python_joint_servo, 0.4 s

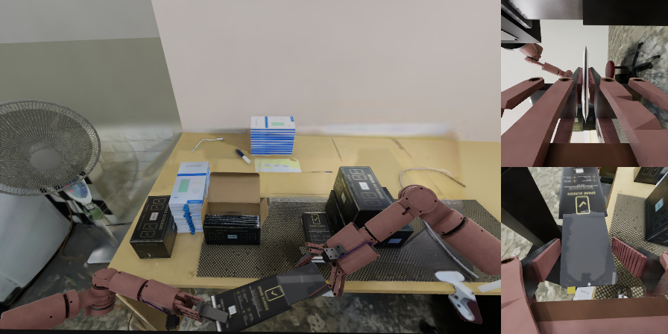R joints -73 60 71 -107 84 85 -62, 291 -130 103, -22 67 -71, 95 31 0, 72. L joints -80 -82 124 -76 65 -66 36, 210 76 98, -27 -96 0, 0 0 -100, 7. Torso joints 139. Base. Camera 58 0 688, 76 1 -65, 1 -100 -1
right.servo_j([-1.265, 1.047, 1.244, -1.867, 1.464, 1.479, -1.077])
right.gripper.move(0.072)
left.servo_j([-1.398, -1.428, 2.157, -1.335, 1.139, -1.161, 0.631])
left.gripper.move(0.007)
torso.move(0.139)
base.move(0.000, 0.000, 0.000)

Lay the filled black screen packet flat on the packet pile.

right.servo_j([-1.235, 1.127, 1.194, -1.874, 1.385, 1.474, -1.016])
right.gripper.move(0.032)
left.gripper.move(0.000)
base.move(0.000, 0.000, -0.001)
